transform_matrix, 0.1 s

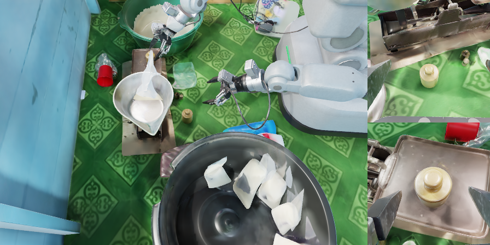R 661 -20 197, 59 26 -76, 40 -92 0, 78. L 418 207 225, 80 -14 -59, -17 -99 0, 101. Camera 483 774 1015, 2 -47 -88, -100 -5 1
right matrix: 0.699 0.401 0.592 0.661 0.308 -0.916 0.257 -0.020 0.645 0.003 -0.764 0.197; gripper: 0.078
left matrix: 0.578 -0.167 0.799 0.418 -0.094 -0.986 -0.138 0.207 0.810 0.005 -0.586 0.225; gripper: 0.101

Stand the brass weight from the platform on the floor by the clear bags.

right matrix: 0.699 0.403 0.591 0.665 0.307 -0.915 0.260 -0.016 0.646 -0.001 -0.763 0.189
